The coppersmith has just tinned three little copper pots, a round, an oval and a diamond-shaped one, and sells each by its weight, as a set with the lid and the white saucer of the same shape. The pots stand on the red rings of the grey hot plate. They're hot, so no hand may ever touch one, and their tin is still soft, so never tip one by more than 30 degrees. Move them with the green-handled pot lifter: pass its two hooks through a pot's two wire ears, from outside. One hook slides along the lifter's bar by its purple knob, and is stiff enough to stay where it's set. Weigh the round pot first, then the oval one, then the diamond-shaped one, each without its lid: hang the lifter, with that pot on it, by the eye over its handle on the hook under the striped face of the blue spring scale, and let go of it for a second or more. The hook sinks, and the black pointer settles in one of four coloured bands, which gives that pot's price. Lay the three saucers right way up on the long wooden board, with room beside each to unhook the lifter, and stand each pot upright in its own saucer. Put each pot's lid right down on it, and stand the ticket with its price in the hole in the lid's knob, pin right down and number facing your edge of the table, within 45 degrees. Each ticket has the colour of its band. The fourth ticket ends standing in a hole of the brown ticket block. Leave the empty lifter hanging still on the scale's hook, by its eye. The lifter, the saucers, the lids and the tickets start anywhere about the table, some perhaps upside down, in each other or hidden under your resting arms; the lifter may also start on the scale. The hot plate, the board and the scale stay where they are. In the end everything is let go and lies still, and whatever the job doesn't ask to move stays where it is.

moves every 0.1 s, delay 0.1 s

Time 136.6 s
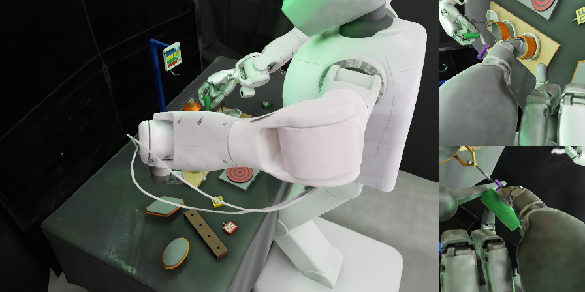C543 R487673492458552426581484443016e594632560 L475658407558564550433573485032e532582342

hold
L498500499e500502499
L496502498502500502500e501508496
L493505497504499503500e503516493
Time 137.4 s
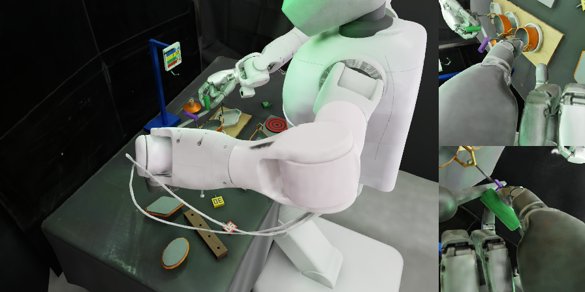C543 R487673492458552426581484443016e594632560 L470662406555562556430571491032e532594339

L488518526509506504500e486543506
L488517538508510504500e479543513
L489516547507513505500e473540521
L491513556505515506500e469532528
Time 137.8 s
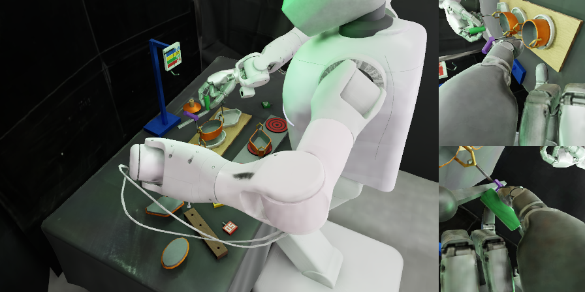C543 R487673492458552426581484443016e594632560 L464671419558558557426567508032e525612343

L492507561503517508500e466524535
L493501564501519510500e465515539
L495496562498519511500e465506543
L496491558496519512500e468497544
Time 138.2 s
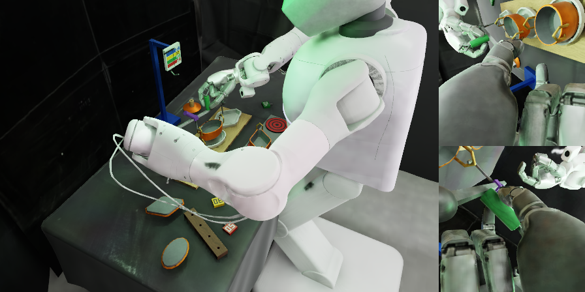C543 R487673492458552426581484443016e594632560 L461674445563565542423557529032e512621358

L496489552494518513500e471490543
L496487545493516513500e476486540
L495487536493514512500e481484536
L495487528494512510500e486484529
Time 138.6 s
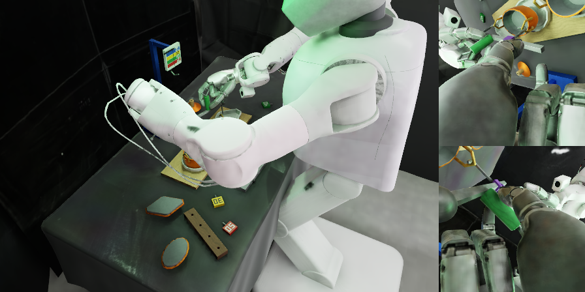C543 R487673492458552426581484443016e594632560 L460669465558579520423545544032e501617375

L497489520495508508500e491487521
L498493511497504505500e496493511
L499498503e499497504
hold
